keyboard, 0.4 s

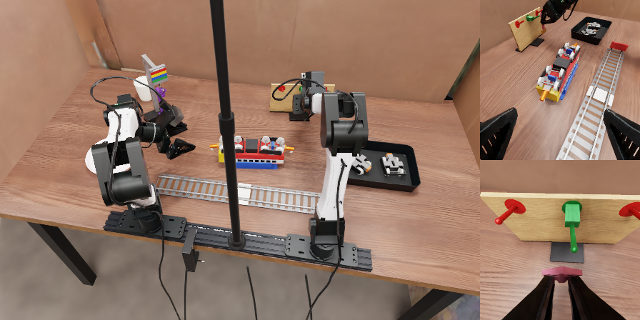R 229 795 964, -2 64 76, 100 1 2, 13. L -160 725 727, 83 46 32, 36 1 -93, 89. Camera 919, 0 75 66, 100 0 0

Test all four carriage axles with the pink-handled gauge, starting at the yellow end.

R> x13 L> x1
